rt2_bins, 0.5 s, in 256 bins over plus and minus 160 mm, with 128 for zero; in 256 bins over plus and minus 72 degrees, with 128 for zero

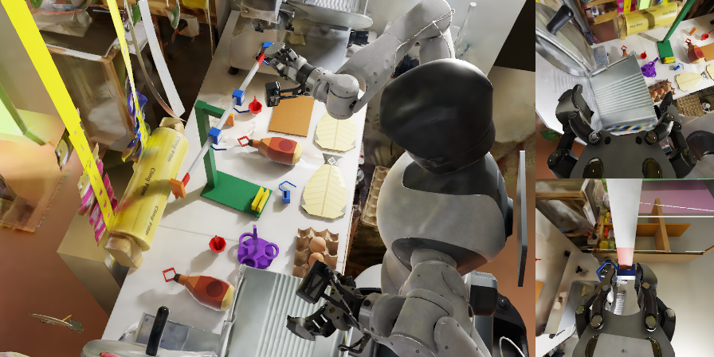R 501 -308 371, 91 -41 -1, 1 1 100, 34. L 254 348 399, 78 -22 -58, -26 -97 2, 121. Camera 239 700 1335, 14 -53 -84, -97 -26 1

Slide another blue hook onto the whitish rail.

0 129 138 128 128 128 128 212 128 128 128 128 128 128 0
